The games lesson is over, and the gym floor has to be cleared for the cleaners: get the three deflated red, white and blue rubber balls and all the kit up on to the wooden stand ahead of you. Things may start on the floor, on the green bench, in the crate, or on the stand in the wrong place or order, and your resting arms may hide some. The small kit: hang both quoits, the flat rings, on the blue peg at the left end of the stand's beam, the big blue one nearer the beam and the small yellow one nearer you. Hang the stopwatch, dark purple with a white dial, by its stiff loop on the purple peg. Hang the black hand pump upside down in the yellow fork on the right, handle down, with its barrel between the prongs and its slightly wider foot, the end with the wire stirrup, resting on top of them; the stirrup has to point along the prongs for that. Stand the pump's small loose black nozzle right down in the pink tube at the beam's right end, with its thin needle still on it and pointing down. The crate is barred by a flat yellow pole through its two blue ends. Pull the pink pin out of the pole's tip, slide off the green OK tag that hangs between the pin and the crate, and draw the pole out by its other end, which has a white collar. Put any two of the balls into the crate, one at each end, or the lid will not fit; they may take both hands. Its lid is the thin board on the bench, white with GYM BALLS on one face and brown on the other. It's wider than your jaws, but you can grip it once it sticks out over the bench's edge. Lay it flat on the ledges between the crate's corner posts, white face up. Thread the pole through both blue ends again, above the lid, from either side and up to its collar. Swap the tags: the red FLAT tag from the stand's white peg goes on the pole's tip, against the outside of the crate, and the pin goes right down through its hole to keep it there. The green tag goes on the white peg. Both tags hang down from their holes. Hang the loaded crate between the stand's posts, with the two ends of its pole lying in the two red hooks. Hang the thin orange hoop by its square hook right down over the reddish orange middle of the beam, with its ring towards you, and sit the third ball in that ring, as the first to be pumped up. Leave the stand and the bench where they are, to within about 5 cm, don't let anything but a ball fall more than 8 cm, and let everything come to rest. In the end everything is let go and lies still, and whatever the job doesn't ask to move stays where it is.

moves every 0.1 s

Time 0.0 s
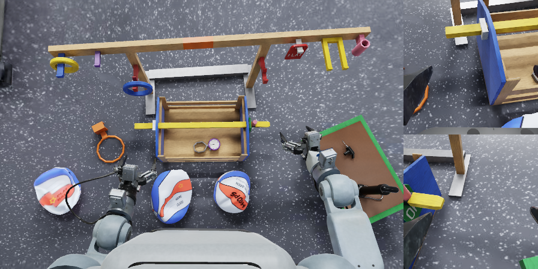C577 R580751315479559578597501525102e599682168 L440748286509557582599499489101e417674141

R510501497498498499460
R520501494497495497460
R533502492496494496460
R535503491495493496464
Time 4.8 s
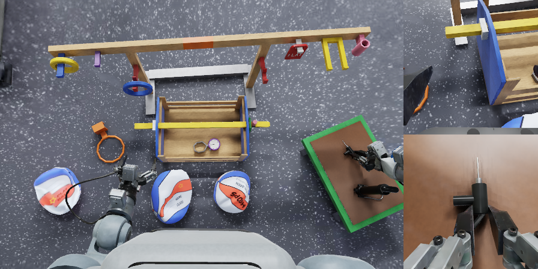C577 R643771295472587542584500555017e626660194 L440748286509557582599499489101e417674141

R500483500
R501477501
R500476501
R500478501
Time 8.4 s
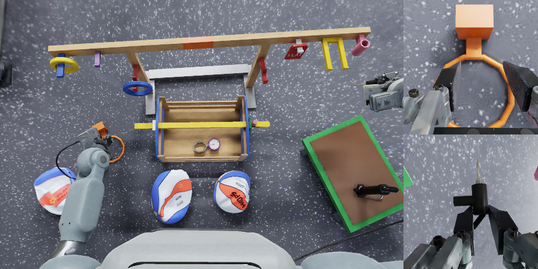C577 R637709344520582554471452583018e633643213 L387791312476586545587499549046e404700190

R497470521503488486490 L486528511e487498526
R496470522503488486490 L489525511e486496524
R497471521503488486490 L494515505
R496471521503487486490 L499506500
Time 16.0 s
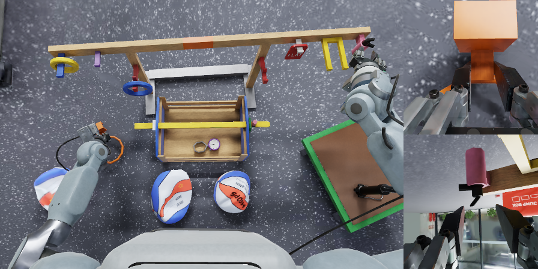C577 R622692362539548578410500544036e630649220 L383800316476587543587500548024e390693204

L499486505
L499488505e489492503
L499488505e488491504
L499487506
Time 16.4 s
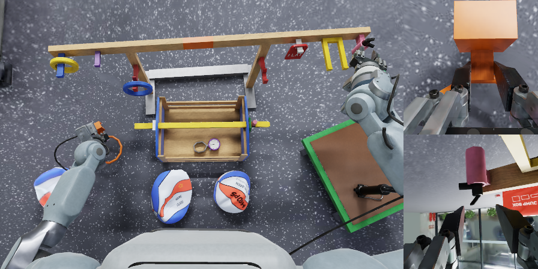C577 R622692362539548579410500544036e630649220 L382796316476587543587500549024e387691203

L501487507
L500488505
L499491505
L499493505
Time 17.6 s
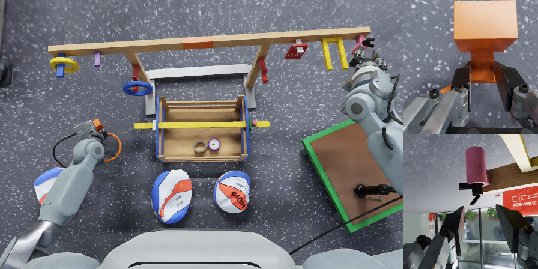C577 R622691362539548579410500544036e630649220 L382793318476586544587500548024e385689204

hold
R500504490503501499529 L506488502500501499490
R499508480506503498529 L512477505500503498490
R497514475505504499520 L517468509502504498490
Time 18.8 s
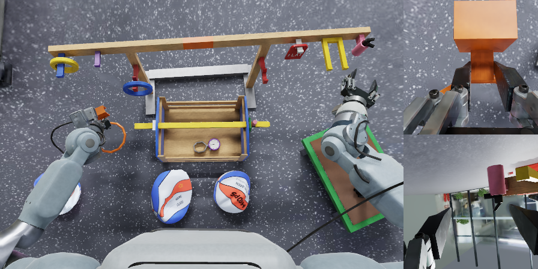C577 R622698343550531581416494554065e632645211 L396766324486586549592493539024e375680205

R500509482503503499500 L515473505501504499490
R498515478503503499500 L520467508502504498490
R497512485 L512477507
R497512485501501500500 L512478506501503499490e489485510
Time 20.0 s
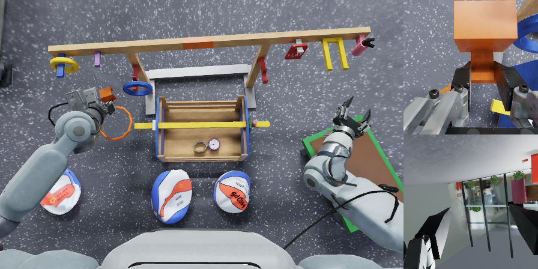C577 R622709324559523578422492562065e631650205 L413736331497585553595486527024e366666215

R501511484500503499500 L519476506501503499490e497492513
R501516480500503499500 L523468509502504499490e497490517
R499512487e494513487 L513478508502503500490
R500513486499502500500e492516483 L516482507501503499490
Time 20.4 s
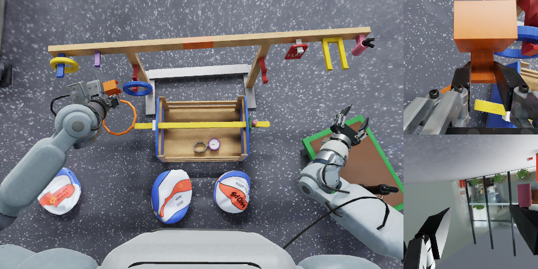C577 R622713318561522576424492564065e629654201 L419727333500584554596485523024e366664220

R502512483500503500500 L521480507500503499490
R502516479500503499500 L528473510502504499490e503497522
R501511486e491515482 L518481507502502499490e498490517
R501516482499503500500e487520476 L518483507501502500490
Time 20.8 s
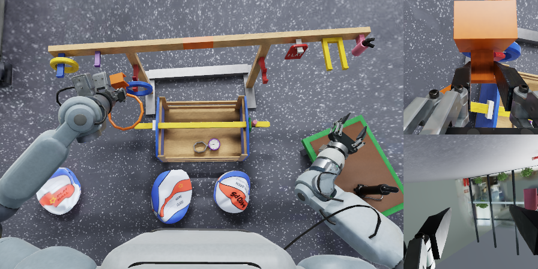C577 R622717313564521574425493566065e627659196 L427719336503583555596483520024e367663225

R503518475500505499500 L523482509501503500490
R502515481499503499500 L521485508502503499490
R501516480499502500500e486514477 L519486507501502500490e502492518
R502518474501504499500e479519468 L524484508500503500490e504491525
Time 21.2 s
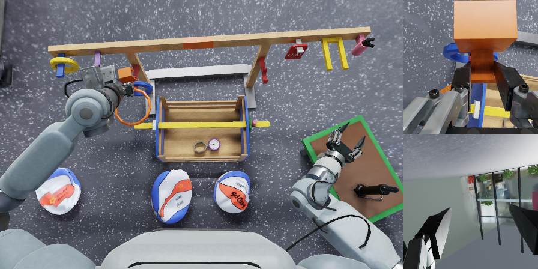C577 R623722304568519571428493570065e621665187 L436713339505583556597483517024e370664233

R505524465499506499500 L527479511502503500490
R506522467499505499500 L527481511502503500490
R505519468500504499500e478512468 L529481510501503500490e510494527
R504521466499504499500e472514463 L528480511501503500490e509488529
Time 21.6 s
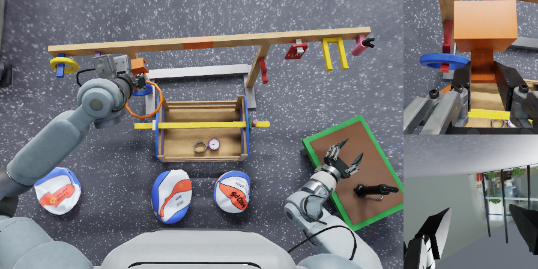C577 R625730292572518567433494574065e614670176 L447705343508582557598482512024e374663244

R509520463498505499500 L527481513502503500490
R509517466499505499500 L528483512501503500490
R509515466499505499500e475505470 L529486511500502501490e517490531
R508515466498504499500e470506466 L530486513500502502490e517485533
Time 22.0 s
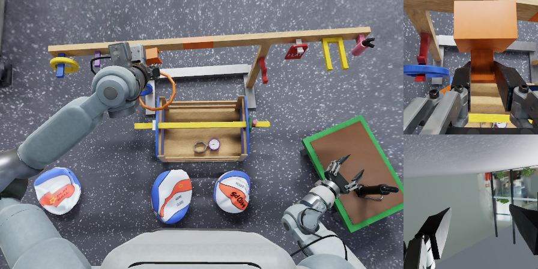C577 R628735281576517563437495577065e607672166 L457699347509581557598482509024e379661254

R511515463498505499500 L530489513500502503490
R511514465499505499500 L531492514499501503490
R510514466499505499500e473501475 L532496513498501503490e527486533
R510514466498504499500e467502471 L531498514498501504490e526480533
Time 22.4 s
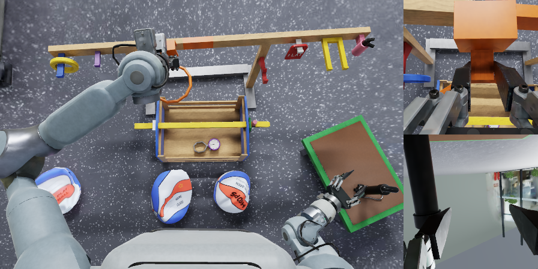C577 R631741268580517558442497581065e598673157 L470696352507583556599486507024e389657268

R512514463498505499500 L529500515498500505490
R512512466499505499500 L529502514498500505490
R506508479499503500500e477502485 L518502509498500503490e518481519
R509507488e475505487 L514503508498499503490e514476517
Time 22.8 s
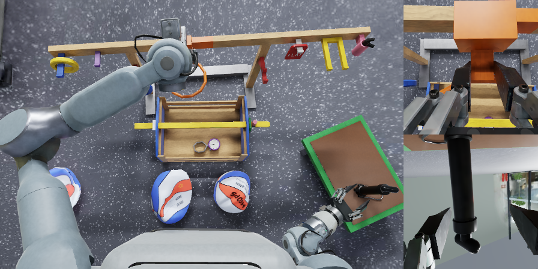C577 R636746256583518553446499584065e589673149 L482696357503585553599493507024e400651279

R515507490499502499500 L513501511499499504490
R517507490499503499500 L517502508499500503490
R511506494e484506496 L511502506499500503490e513481512
R509503500e480508495 L509502505e509475511
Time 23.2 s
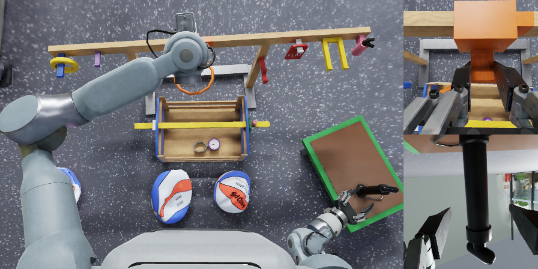C577 R641748253584518551448500585065e584674147 L488697359500586551600496507024e406644284

R509503500 L506499507500500502490
R509501503 L506500505
R507502504e487508500 L506501504499500502490e508481507
R506502504e482509499 L506501503e508475508
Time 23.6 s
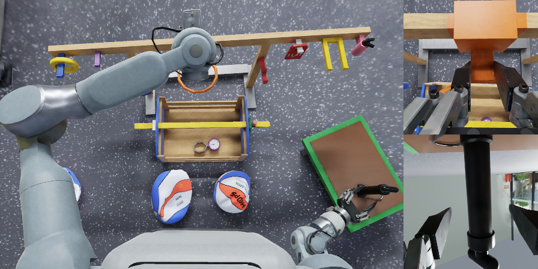C577 R644749255584518551448500585065e580676146 L490698360498587550600498507024e409638287

R507502501 L505499505
R506501502 L504500504
R503501502 L503501502e505487503
Re492504500 Le503487503
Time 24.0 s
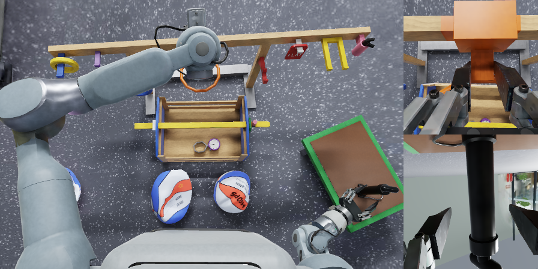C577 R645749255584518551449500586065e578678147 L492698361498587550600498507024e411633288

Re492503499 L498498502
hold
hold
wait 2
L501505503500500501490
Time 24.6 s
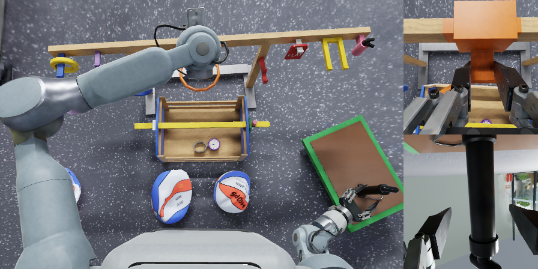C577 R646749255584518551448500586065e577678146 L492698362497586550600499507024e411632288

L502509505
L502512505e506489503
L500512505e505485503
L498507509
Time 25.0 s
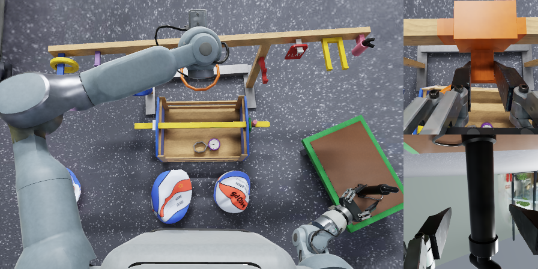C577 R646749255584518551448500586065e576678146 L492702364497587550600500507024e412629289

L499505511
L500507507
L500511503e505494502
L501513499e505492502
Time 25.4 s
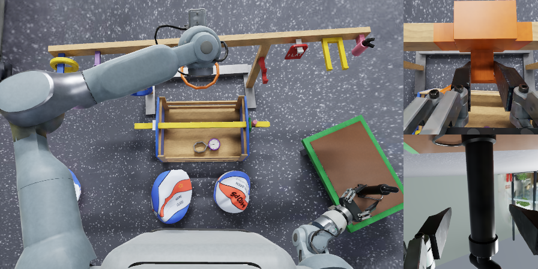C577 R646749255584518551448500586065e576678146 L492705366497587550600499507024e414628290

L500509500
L500508500
L501507500
L501508499
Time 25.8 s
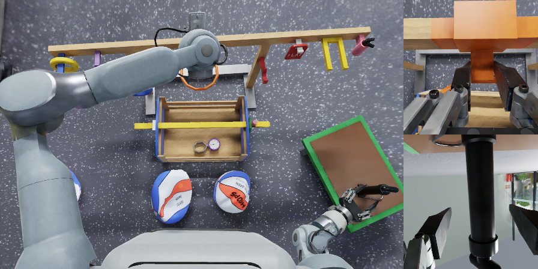C577 R646749255584518551448500586065e576678146 L491708367496586550600500507024e414628290

L502508499
L502507499e504495502
L501504500e504494501
hold
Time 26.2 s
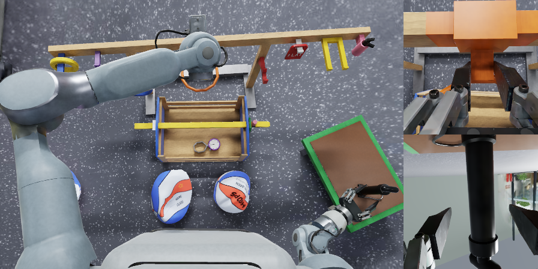C577 R646749255584518551448500586065e576678146 L492710367496586550600500507024e415627290

hold
hold
hold
R505501503500499499500 L501500499499500500520
R510502507500498499500 L501500499499500500520
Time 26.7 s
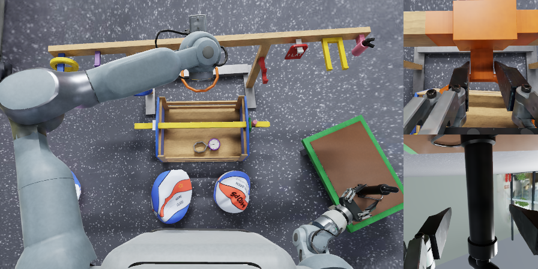C577 R646750256584518552447500585065e577679147 L492710366496587550600500507033e415627290

R513501509500498500500 L500499500500500500515
R513500509500498500500e496506503
R508500505500499500460e491506501
R504500499500501500460
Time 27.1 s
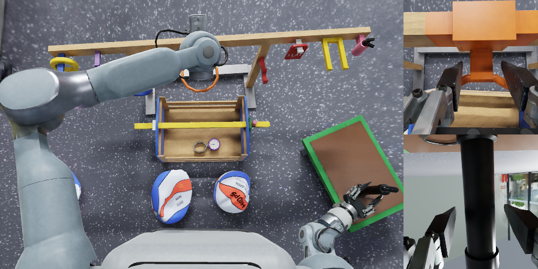C577 R650750259583518554446500584044e577680148 L492710367496587550600500507042e415627290

R501500500500500500467
R501500500500500500486
R500500500500500500488
R500500500500500500488
R500500500500500500488
L501492495
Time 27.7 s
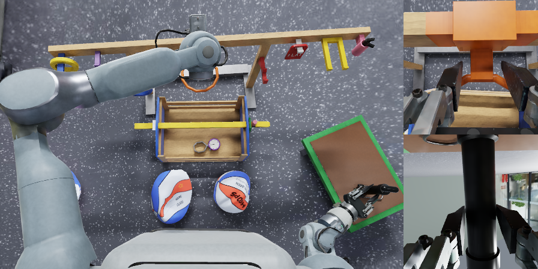C577 R650750259583518554446500584034e576680148 L492710366496587550600500507042e415627290

L501484490
L502476488
Re491503499 L502475487
Re490504499 L503477488
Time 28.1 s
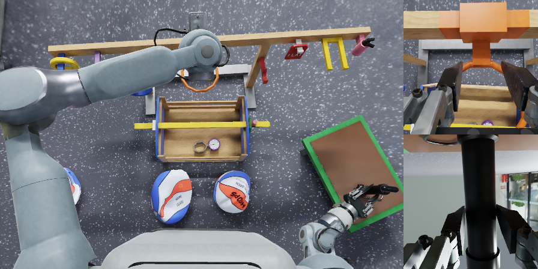C577 R650750259583518554446500584034e575680148 L492701361496587549600500508042e412623289

L503479489
R500491500 L502488494e500487499
R500483500 L501496499e501489500
R501478501
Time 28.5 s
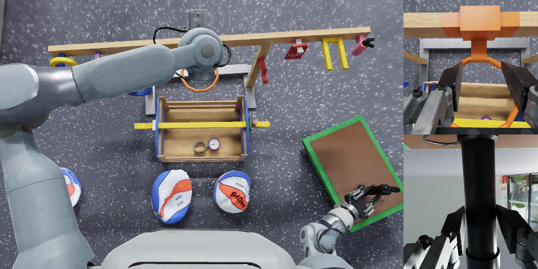C577 R650747259583519553446501584034e575679146 L492697359496587550600500508042e412619289

R501479501
R501483501
R501487501
R501489501
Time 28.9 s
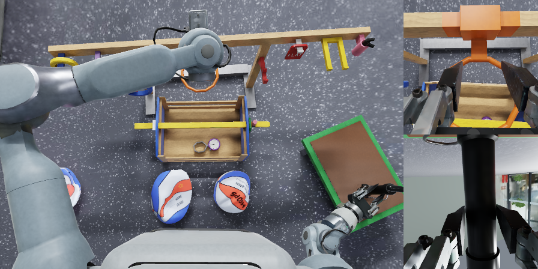C577 R650742259583519553446501584034e576677145 L492697359496587550600500507042e412618289

R501489500
R501489500 Le502494500
R502488501 Le502493500
R502488501
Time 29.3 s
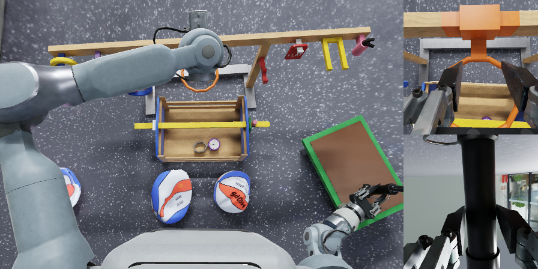C577 R650739259583519553446501584034e576675144 L492697359496587550600500507042e412617289

R501491501
R501494500
R501496500
R501496500
R501496501
